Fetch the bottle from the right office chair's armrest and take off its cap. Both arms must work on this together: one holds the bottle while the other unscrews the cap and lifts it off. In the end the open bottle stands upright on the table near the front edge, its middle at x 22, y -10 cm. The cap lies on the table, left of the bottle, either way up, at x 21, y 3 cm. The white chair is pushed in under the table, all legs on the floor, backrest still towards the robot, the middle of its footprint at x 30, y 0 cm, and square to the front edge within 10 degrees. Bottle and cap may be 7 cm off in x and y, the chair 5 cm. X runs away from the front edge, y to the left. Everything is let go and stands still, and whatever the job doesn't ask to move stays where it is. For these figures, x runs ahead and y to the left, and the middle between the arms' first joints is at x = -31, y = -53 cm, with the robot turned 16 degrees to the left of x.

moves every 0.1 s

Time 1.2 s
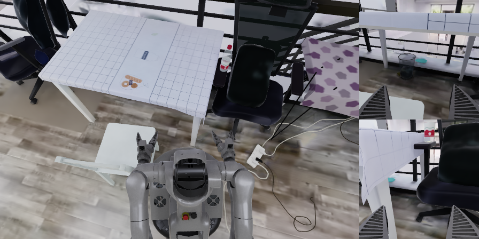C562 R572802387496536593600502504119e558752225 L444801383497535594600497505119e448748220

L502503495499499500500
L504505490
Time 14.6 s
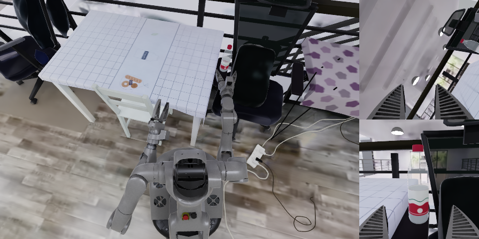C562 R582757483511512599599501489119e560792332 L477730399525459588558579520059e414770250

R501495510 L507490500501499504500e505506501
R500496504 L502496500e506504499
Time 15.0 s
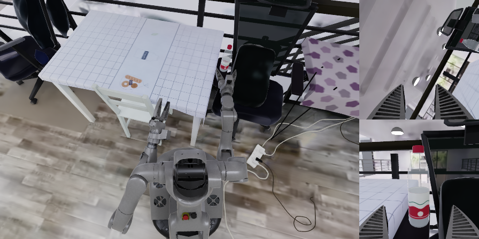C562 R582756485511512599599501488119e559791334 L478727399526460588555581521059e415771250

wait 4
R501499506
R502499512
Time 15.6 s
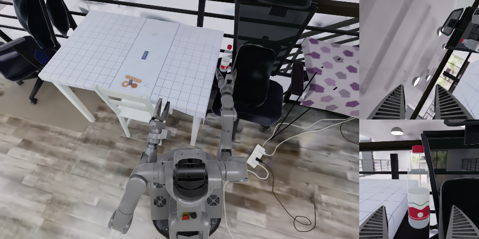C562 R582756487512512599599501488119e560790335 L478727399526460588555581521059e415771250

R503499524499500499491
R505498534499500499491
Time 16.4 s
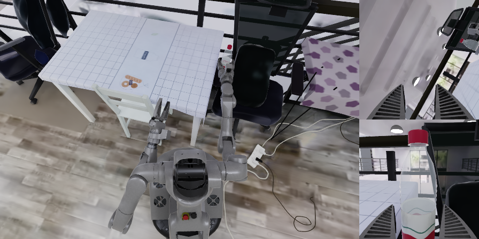C562 R584757509512513598599500488087e561781350 L478727399526460588555581521059e415771250

R501499505500500500460
R500499503500500500460
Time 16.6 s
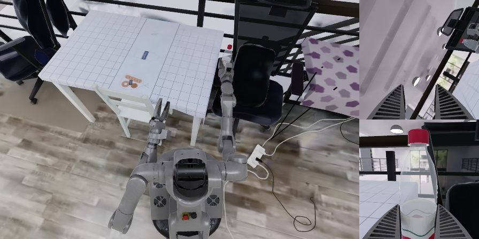C562 R585757510512513598599500488067e561780351 L478727399526460588555581521059e415771250

R500500501500500500460
R500500500500500500460
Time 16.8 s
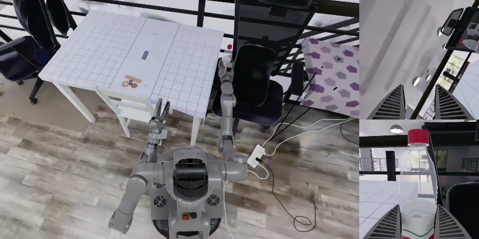C562 R585757510512513598599500488066e561780351 L478727399526460588555581521059e415771250

R500500500500500500460
R500500500500500500460
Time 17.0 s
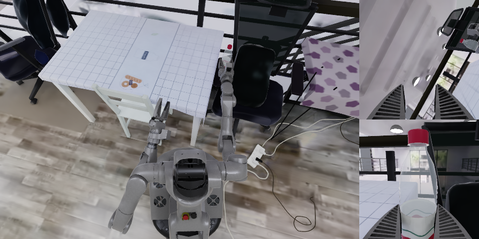C562 R585757510512513598599500488066e561780351 L478727399526460588555581521059e415771250

R499496499 L505497504502502503500
R499492498 L509495509503504505500
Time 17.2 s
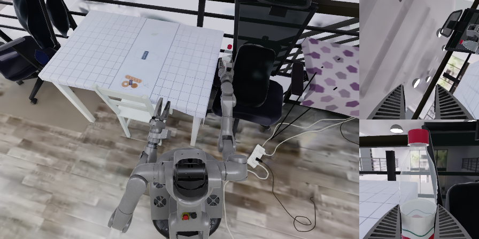C562 R585757510512513598599500488066e561780351 L480726400529459587554582521059e413772253

R498481496 L518489520505509512500
R497471494 L527484529508512518500
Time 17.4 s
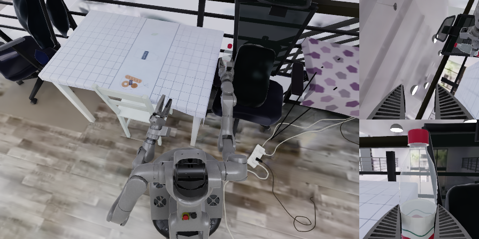C562 R584754509512514598599499488066e561779352 L484725405539460583547586520059e409774262

R490462488501497500490 L536477536512515523500
R484459482501495500490 L539473541513518526500
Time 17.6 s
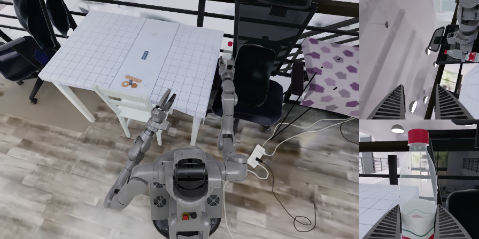C562 R582747506510514599599499490066e561778353 L491722413554462575535591520059e401773278

R474462473503493498490 L537471540514518528500
R466468467504491496490 L534470538515516528500
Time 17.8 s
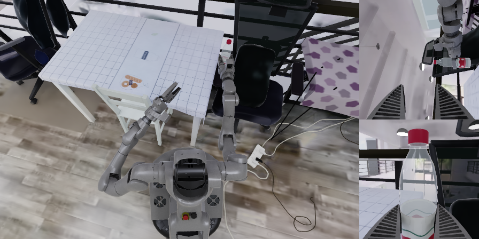C562 R577738501505511599600497495066e562779352 L500718421570469564520595524059e393765297

R462484461505490491490 L526475529515513530500
R463494458506490486490 L516475522516511531500
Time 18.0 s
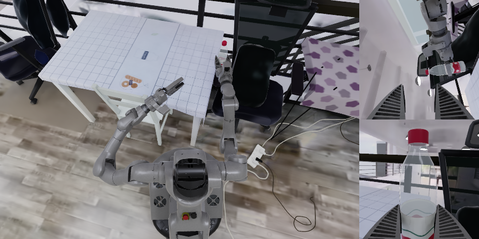C562 R569735493499506600600490502066e566783347 L505715426582480554503595531059e389754313

R463502456507490483490 L509480511515509531500
R465504455509491482490 L502478506516507531500
